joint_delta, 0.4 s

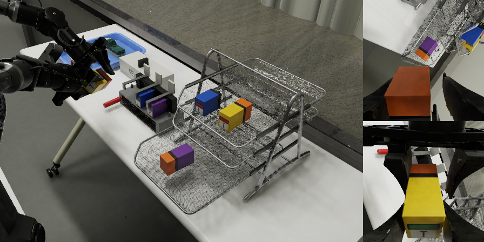R joints 57 84 -58 -68 31 23, 313 -15 216, 79 31 -53, 61 -29 74, 36. L joints -20 101 -71 -67 47 -25, 354 3 204, 23 -79 -56, 59 -35 73, 56. Camera 4 -789 704, 49 63 -61, 79 -61 1

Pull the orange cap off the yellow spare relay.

R504498498497506503484 L507512503507498512499
